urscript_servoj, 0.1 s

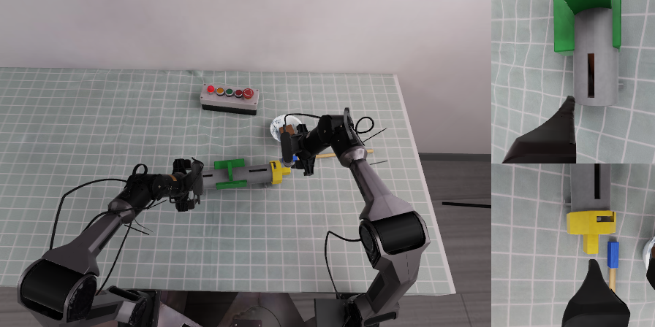R joints 15 107 -90 17 65 -88, 394 -132 139, 14 26 -96, 98 12 17, 47. L joints -19 86 -50 -16 32 82, 320 160 102, 36 -30 -88, -93 -10 -35, 83. Camera 7 4 917, 42 0 -91, 2 -100 0
servoj([0.2690, 1.8650, -1.5773, 0.2940, 1.1329, -1.5422]) # right
rq_move(134) # right
servoj([-0.3243, 1.4926, -0.8735, -0.2796, 0.5645, 1.4373]) # left
rq_move(42) # left

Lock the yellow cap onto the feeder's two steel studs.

servoj([0.2601, 1.8814, -1.5649, 0.2868, 1.1144, -1.5577]) # right
rq_move(131) # right
servoj([-0.3215, 1.4683, -0.8878, -0.2669, 0.5728, 1.4193]) # left
rq_move(39) # left
